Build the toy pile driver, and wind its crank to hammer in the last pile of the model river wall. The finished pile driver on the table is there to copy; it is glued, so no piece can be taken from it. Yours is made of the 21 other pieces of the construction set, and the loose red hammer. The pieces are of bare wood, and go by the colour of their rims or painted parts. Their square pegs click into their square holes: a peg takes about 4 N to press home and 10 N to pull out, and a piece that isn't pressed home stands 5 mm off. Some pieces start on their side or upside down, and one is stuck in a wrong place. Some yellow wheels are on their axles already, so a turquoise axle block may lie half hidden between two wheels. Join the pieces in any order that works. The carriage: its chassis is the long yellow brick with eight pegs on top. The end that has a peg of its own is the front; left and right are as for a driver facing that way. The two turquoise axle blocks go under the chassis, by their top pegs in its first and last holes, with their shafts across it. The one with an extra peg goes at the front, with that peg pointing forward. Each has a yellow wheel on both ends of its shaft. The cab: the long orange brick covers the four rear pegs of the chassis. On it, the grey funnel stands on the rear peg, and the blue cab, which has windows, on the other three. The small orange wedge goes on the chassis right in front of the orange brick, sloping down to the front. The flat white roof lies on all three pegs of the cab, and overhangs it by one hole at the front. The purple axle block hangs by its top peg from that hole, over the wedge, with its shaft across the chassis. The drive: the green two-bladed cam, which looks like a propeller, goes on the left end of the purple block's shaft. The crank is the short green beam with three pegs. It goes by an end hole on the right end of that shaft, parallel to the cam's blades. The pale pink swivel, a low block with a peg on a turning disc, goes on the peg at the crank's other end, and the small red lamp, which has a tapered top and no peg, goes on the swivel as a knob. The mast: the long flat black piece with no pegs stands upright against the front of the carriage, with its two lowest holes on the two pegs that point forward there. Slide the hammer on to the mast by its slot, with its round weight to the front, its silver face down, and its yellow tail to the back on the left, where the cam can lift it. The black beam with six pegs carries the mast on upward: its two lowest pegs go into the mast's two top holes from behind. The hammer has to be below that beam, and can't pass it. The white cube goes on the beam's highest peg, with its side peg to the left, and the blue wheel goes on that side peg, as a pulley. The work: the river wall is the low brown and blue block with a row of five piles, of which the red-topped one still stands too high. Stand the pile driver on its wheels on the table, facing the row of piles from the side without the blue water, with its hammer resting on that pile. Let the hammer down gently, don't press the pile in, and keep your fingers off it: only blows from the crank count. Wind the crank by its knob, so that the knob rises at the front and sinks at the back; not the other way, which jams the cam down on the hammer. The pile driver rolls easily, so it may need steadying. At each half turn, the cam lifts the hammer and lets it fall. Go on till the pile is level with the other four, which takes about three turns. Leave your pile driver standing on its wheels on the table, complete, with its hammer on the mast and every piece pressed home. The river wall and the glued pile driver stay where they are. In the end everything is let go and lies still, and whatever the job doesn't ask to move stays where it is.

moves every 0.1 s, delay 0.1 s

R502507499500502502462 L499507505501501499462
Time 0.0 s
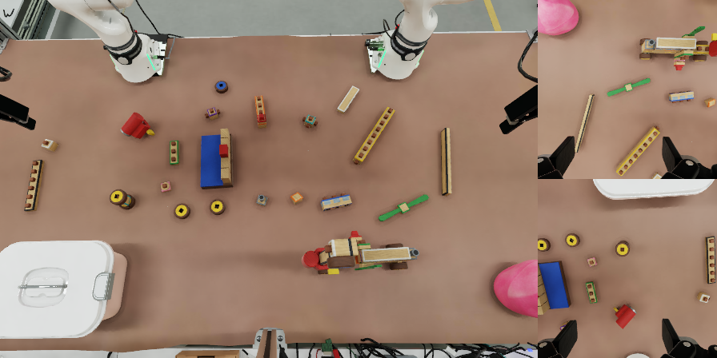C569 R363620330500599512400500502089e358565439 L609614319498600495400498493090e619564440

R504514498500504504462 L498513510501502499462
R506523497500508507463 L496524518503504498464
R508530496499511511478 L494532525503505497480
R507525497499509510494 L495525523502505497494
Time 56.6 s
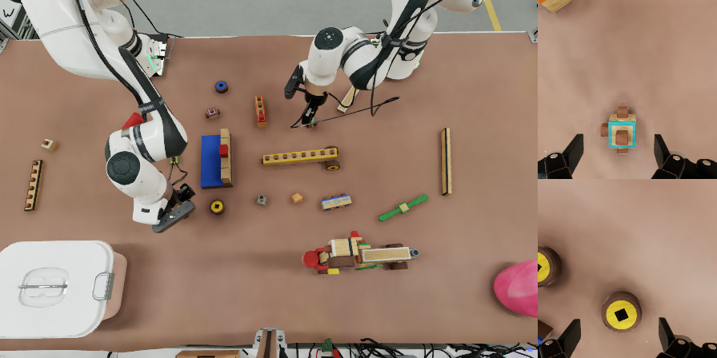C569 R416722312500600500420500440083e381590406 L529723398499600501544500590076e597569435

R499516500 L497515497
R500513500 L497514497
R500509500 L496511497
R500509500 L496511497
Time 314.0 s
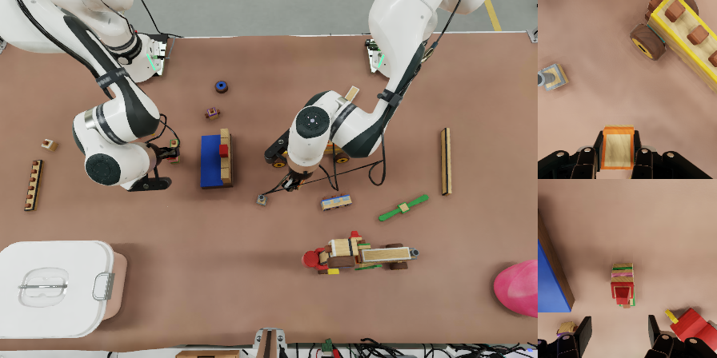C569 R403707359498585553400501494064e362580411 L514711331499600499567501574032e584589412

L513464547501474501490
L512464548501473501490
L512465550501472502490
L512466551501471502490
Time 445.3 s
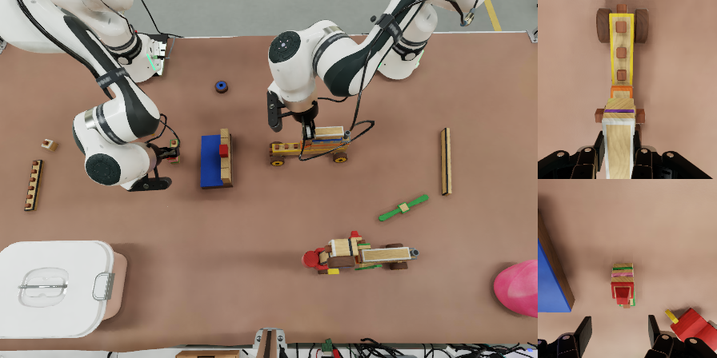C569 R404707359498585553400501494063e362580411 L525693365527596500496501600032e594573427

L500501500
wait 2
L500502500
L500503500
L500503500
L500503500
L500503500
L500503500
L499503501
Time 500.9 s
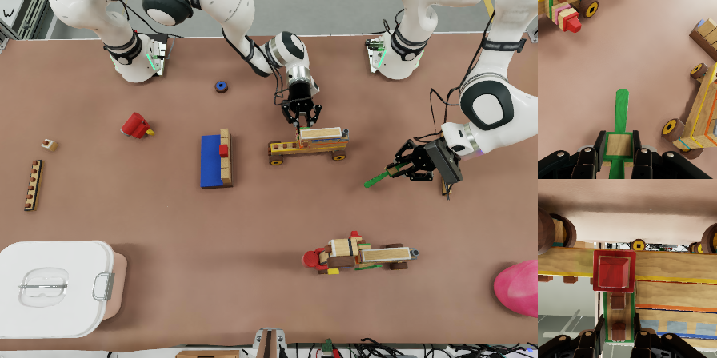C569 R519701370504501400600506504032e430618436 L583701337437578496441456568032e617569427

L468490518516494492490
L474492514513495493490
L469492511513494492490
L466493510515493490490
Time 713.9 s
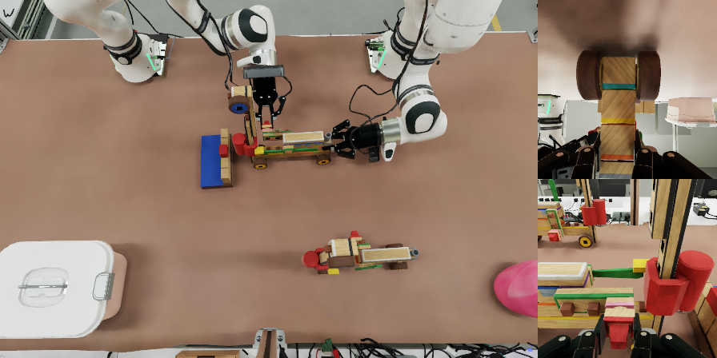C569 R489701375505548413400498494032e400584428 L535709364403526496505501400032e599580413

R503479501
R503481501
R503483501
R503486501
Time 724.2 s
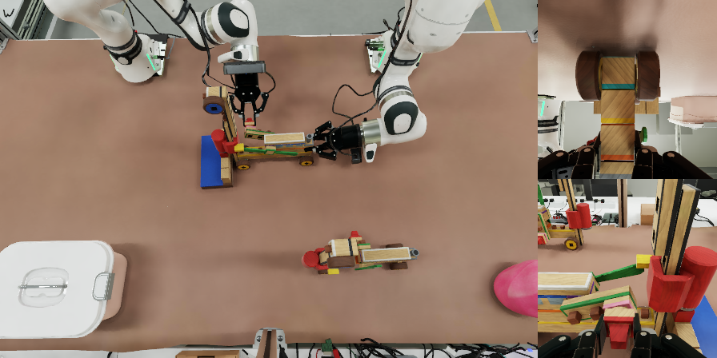C569 R475696375504549413400498494031e391575434 L520709363403526496504499400032e593582414

R500512498 L504502500
R501511498 L505502500
R501510498 L505502500
R501509498 L505502500
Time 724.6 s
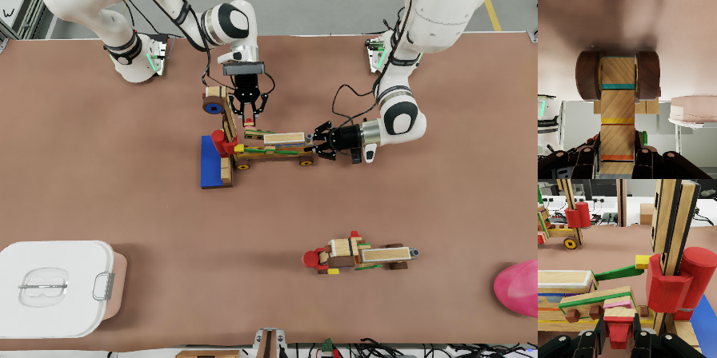C569 R474697375504549413400498494031e391575433 L520709363403526496504499400032e593582414

R502509498 L505502500
R502507499 L505502501
R503505499 L505502501
R503502499 L505502501
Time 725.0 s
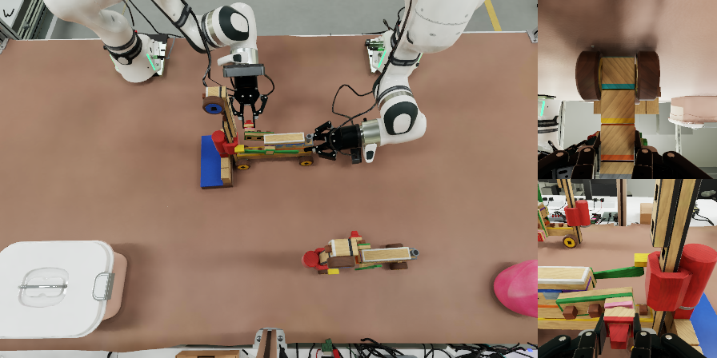C569 R474699375504549413400497494031e392576432 L520709363403526496504499400032e593582414

R503500499 L505502501
R504499499 L505502501
R504499499 L505502501
R504499499 L505502501
R503499499 L505502501
R503499499 L505502501
R503499500 L505502501
R504499500 L505502501
R503499500 L505502501
R504496500 L505502501
R504492500 L505502501
R507486500 L505502501
R508480501 L504502501
R513473501 L504502501
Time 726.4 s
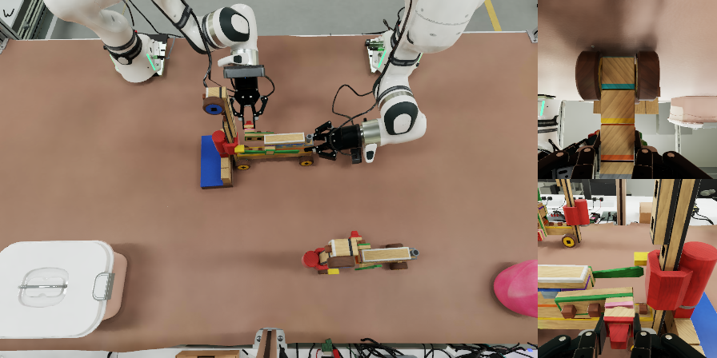C569 R474699374503549413400498495031e392576432 L520709363403525495505499400032e593582414

R516467502 L504502501
R521464502 L503502501
R525465503 L502502501
R529467503 L501502501
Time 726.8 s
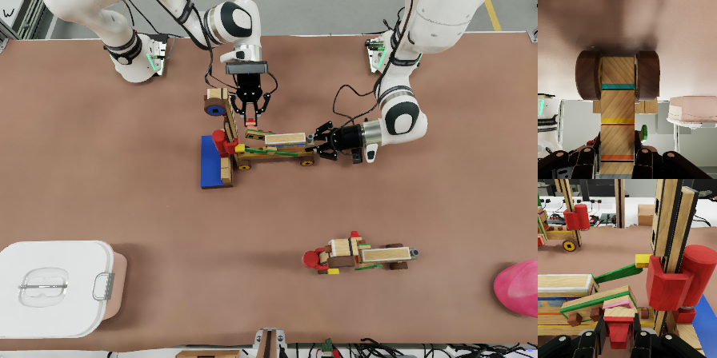C569 R477694374502549413400498496031e392575434 L521709362403525495505500400032e594582414

R531470504 L500502502
R532478505 L500502502
R526489505503500502490 L500502502
R519498503503501503490 L501502501
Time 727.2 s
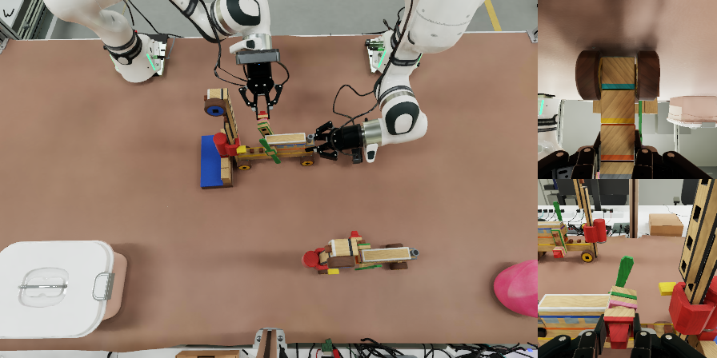C569 R487686375507548412400500492031e392575435 L521709362403525495505500400032e594582414

R518500503502502503490 L502502501
R517503503501502503490 L502502501
R518505503500502504490 L502502501
R519508503500502504490 L502502501
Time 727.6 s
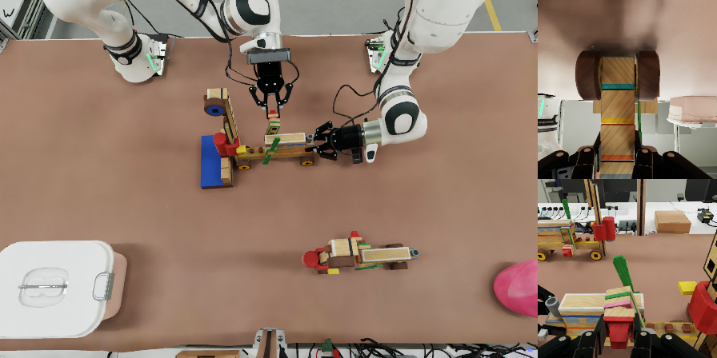C569 R495686375507549413400500493031e396579432 L520709362403525495505500400032e594582414

R520510503500501503490 L502502501
R519514503 L502502501
R518516502 L502502501
R516519502 L502502501
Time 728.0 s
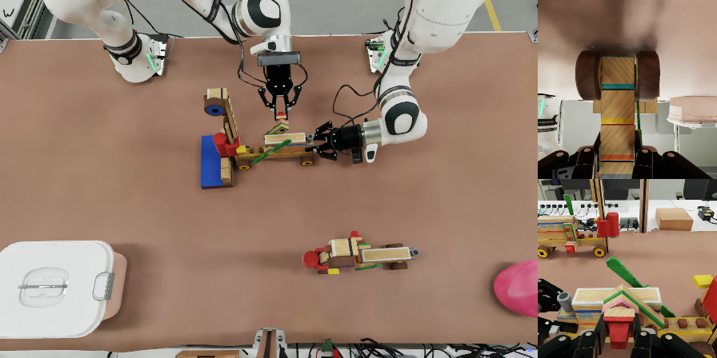C569 R501689376505550413400500494031e402584429 L520709362403525495505500400032e594582414

R515521502 L502502501
R512524502 L502502501
R509525502 L502502501
R506526501 L502502501
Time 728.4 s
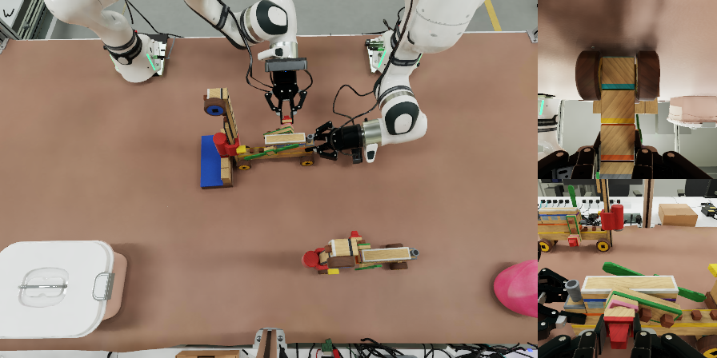C569 R506697376504550413400498494031e407590426 L520709362403525495505500400032e594582414

R503526501 L502502501
R499526501 L502502501
R496526501 L502502501
R492523501 L502502501
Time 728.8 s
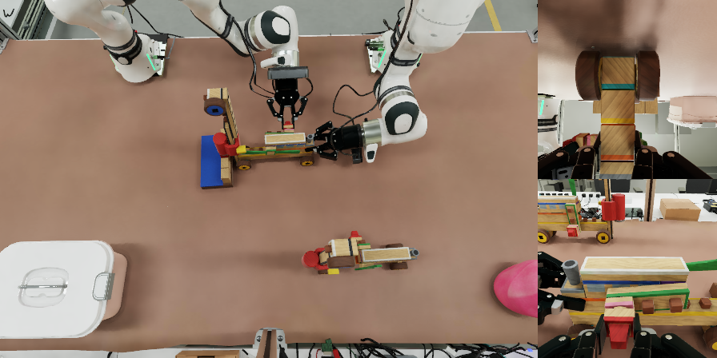C569 R506704376504550413400497494031e411595425 L520709362403525495505500400032e594582414

R491521501 L502502501
R489520501 L502502501
R490518501 L502502501
R489517501 L502502501
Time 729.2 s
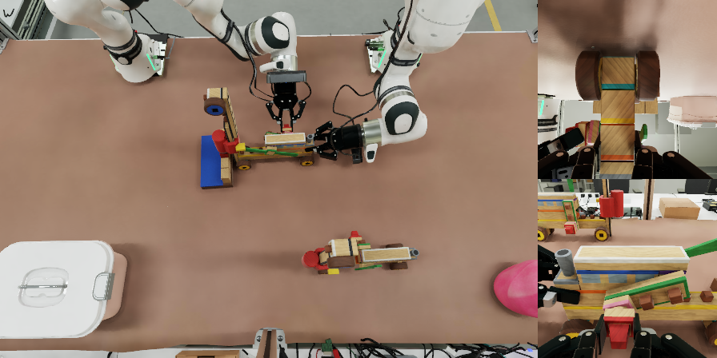C569 R505708376504548413400498495031e412597424 L520709362403525495505500400032e594582414

R488516501 L502502501
R486516501 L502502501
R485517501 L502502501
R483518501 L502502501
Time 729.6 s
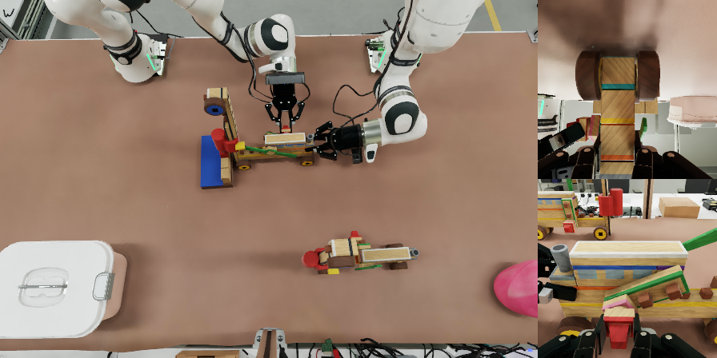C569 R505709376504548412400498494031e412598424 L520709362403525495505500400032e594582414

R483518501 L502502501
R484516501 L502502501
R487513501 L502502501
R490508501 L502502501
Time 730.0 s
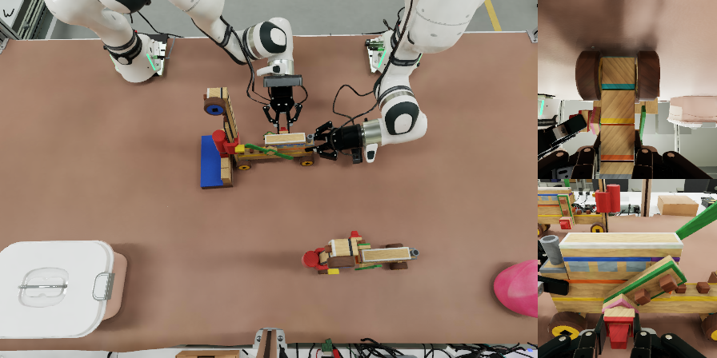C569 R502712375503548412400498495031e412598424 L520709363403525495505500400032e594582414

R493505502 L502502501
R494504502 L502502501
R495502502 L502502501
R497501502 L502502501
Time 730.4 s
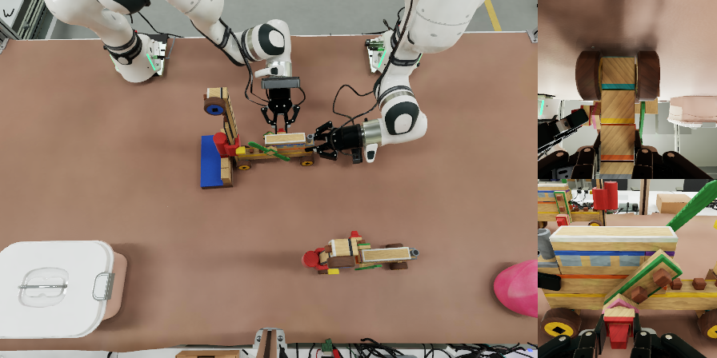C569 R500714375503548413400497495031e412598423 L520709363403525495505500400032e594582414

R500499502 L502502501
R501498502 L502502501
R501498502 L502502501
R501498502 L502502501
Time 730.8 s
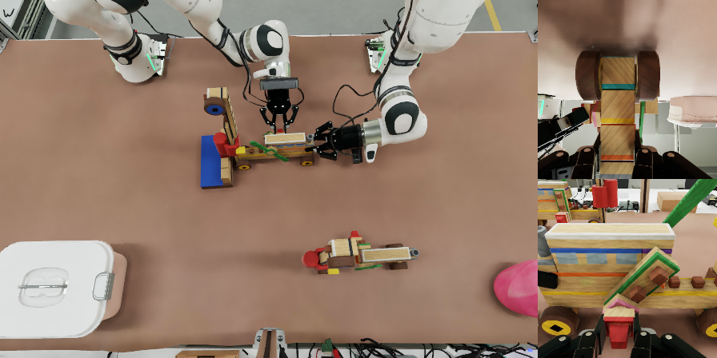C569 R500714375504549413400498494031e411598423 L520709363403525495505500400032e594582414

R501498501 L502502501
L502502501
L502502501
R493503500 L502502501
R486508500 L502502501
R478510499 L502502501
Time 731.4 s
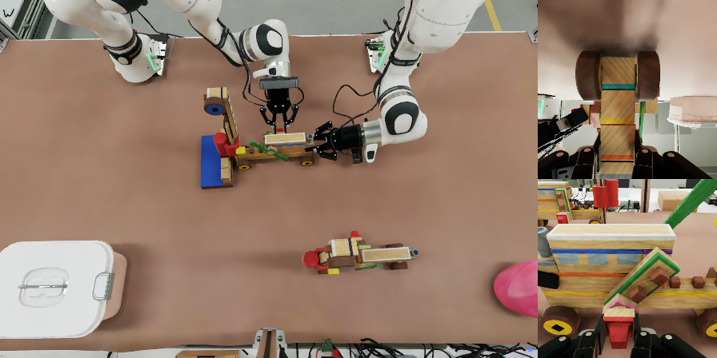C569 R500715376505549413400498493031e411597423 L520709363403525495505500400032e594582414

R473510499 L502502501
R470506499 L502502501
R469503499 L502502501
R468498499 L502502501
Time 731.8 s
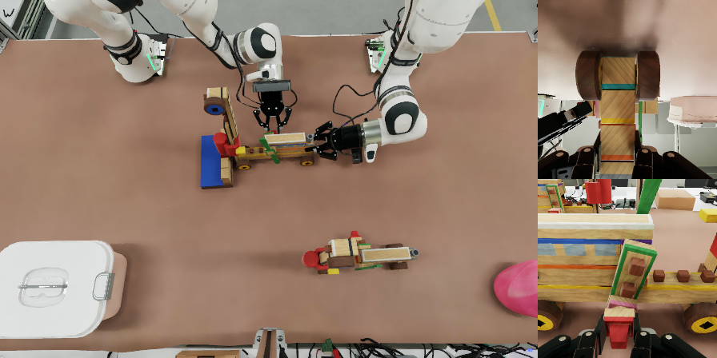C569 R493717375505550413400497493031e409595422 L520709363403525495505500400032e594582414

R467495498 L502502501
R468490498 L502502501
R468486499 L502502501
R470482499 L502502501
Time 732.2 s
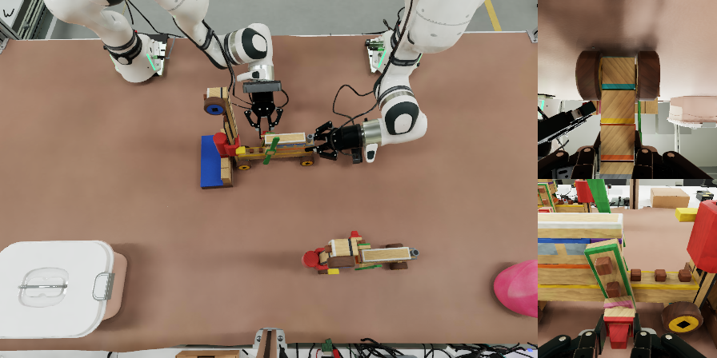C569 R486717375505550414400498493031e405592422 L520709363403525495505500400032e594582414

R472478499 L502502501
R475474499 L502502501
R477471499 L502502501
R480467499 L502502501
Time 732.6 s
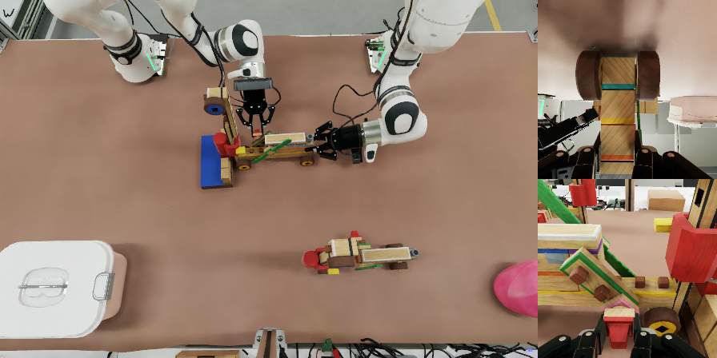C569 R480713375506550414400497491031e401586424 L520709363403525495505500400032e594582414

R483464498499503500490 L502502501
R487461499499504500490 L502502501
R492459499499503500490 L502502501
R497458499499503501490 L502502501
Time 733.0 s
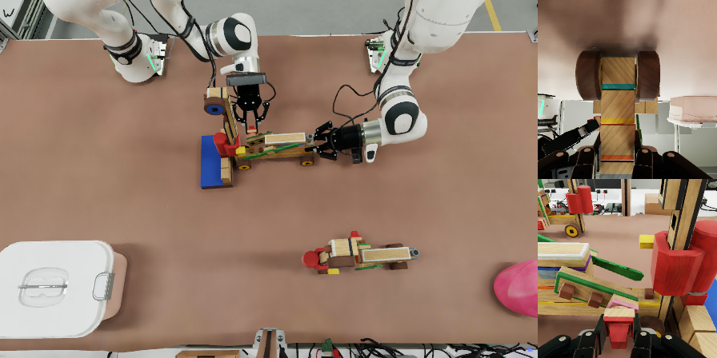C569 R476707375506551414400498492031e395580428 L520709363403525495505500400032e594582414

R502458500 L502502501
R508459500 L502502501
R513461501 L502502501
R518465502 L502502501
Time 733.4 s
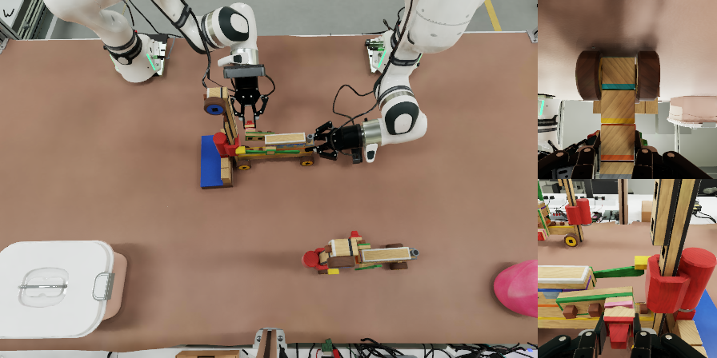C569 R475698375505550414400498493031e392575433 L520709363403525495505500400032e594582414

R522465501 L502502501
R527466501 L502502501
R532467501 L502502501
R535471501 L502502501
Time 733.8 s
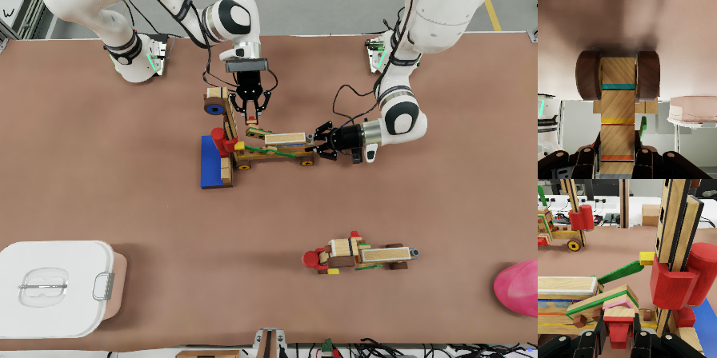C569 R477693375504550414400497493031e390574435 L520709363403525495505500400032e594582414

R533477502 L502502501
R525487502 L502502501
R517494501501504502490 L502502501
R511496500501504502490 L502502501
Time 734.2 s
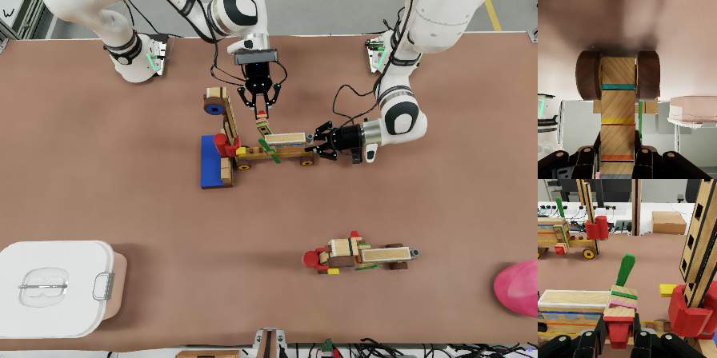C569 R486686375509549413401499490031e391574436 L520709363403525495505500400032e594582414

R510497500501505502490 L502502501
R510497500501505503490 L502502501
R511498500500505503490 L502502501
R509498500500505503490 L502502501
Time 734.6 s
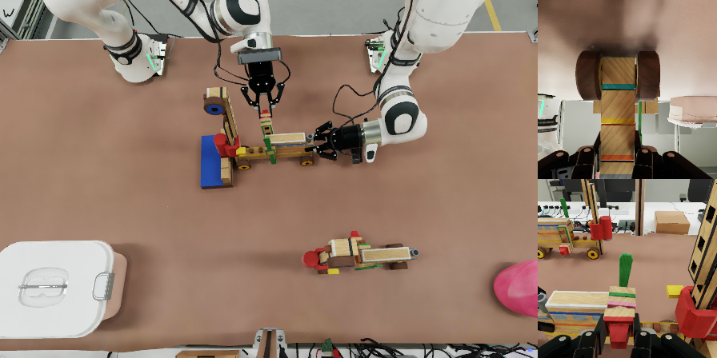C569 R489686376509549413401500489031e392574435 L520709363403525495505500400032e594582414

R507498499500505503490 L502502501
R504498499501505502490 L502502501
R503498499501505502490 L502502501
R502498499501505502490 L502502501
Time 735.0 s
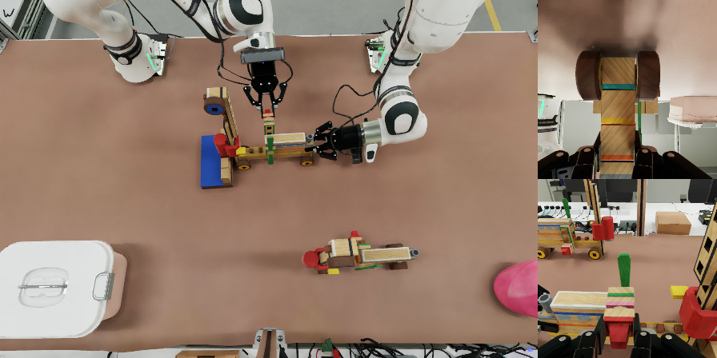C569 R490686376509549413401499490031e393575434 L520709363403525495505500400032e594582414

R502498499501505502490 L502502501
R502498499500504502490 L502502501
R502499500500503502490 L502502501
L502502501
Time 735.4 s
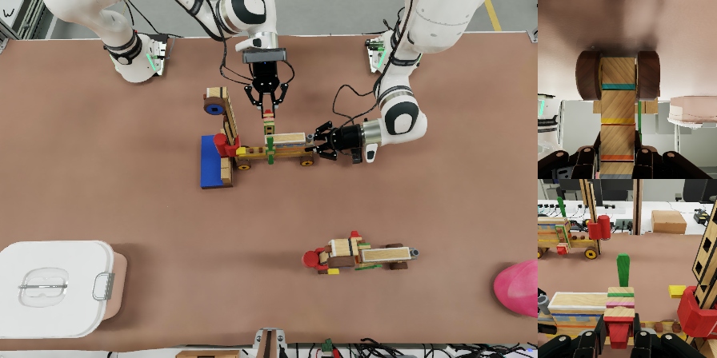C569 R490686375505550413400498493031e394576434 L520709363403525495505500400032e594582414

L502502501
L502502501
R498499499 L502502501
R498499499 L502502501
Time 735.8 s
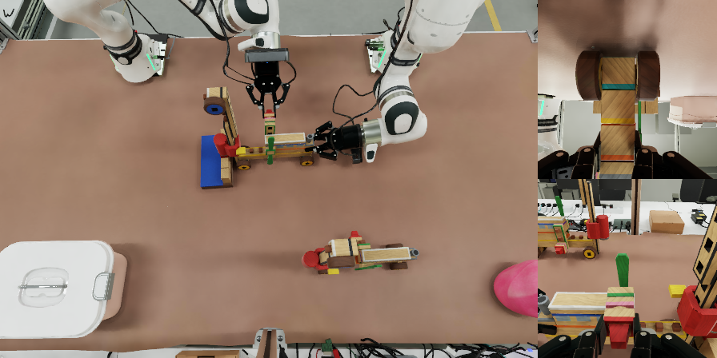C569 R491686376504550413400497494031e395577434 L520709363403525495505500400032e594582414

R498499500 L502502501
R501499500 L502502501
R504499500 L502502501
R510500500 L502502501
R516501501 L502502501
R522504501 L502502501
R526507501 L502502501
R528511501 L502502501
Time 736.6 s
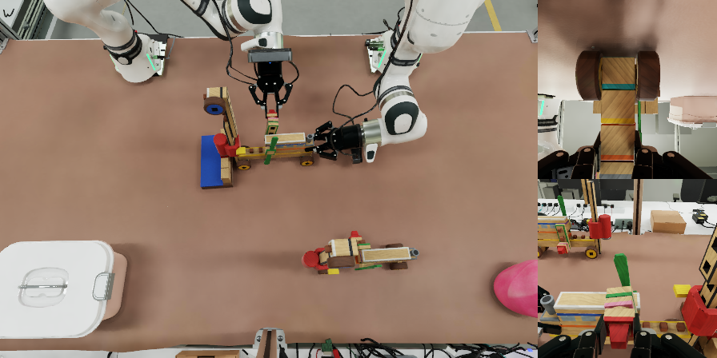C569 R494686376503550413400497494031e397579432 L520709363403525495505500400032e594582414

R528514501 L502502501
R527518501 L502502501
R526520500 L502502501
R523524499 L502502501
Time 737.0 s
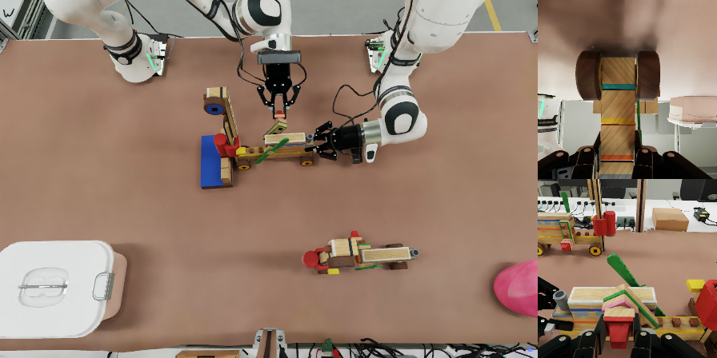C569 R500689376502550414400496496031e402583430 L520709363403525495505500400032e593582414

R521526499 L502502501
R518529499 L502502501
R515531499 L502502501
R510532498 L502502501
